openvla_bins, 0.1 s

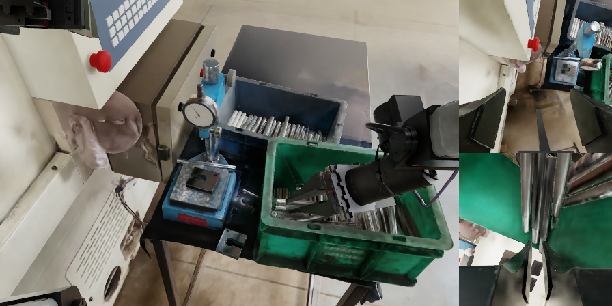R 110 83 572, -63 36 69, 21 93 -30, 13. L -198 -143 386, 5 -20 98, 100 6 -4, 87. Camera 617, 3 -68 -73

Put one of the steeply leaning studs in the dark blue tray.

128 131 129 124 128 128 41 128 128 128 128 128 128 255
